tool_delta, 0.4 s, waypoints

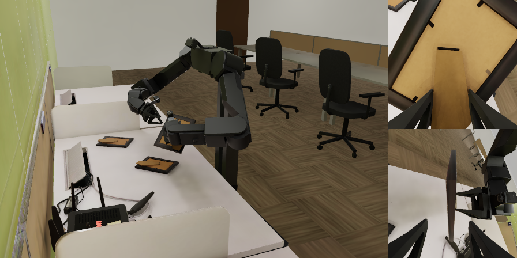R -171 552 1651, 81 31 -50, -9 -77 -63, 53. L -84 605 1532, 2 61 79, 97 -20 12, 46. Base. Camera 839, 0 34 94, 100 0 0

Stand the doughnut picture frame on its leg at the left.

R501501504500500500501 L503499500498500501482 B500500499
